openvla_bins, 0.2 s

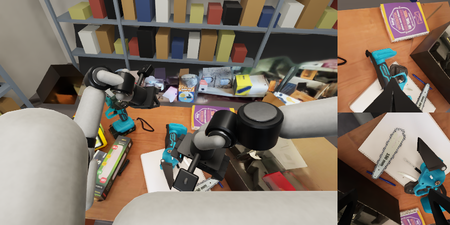R 78 151 461, -1 69 72, -87 -36 34, 89. L -41 -31 608, 56 24 79, 81 2 -58, 0. Base. Camera 672, 0 -70 -72

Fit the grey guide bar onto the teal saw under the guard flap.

128 128 128 128 128 128 252 128 128 128 128 128 128 0 136 127 128
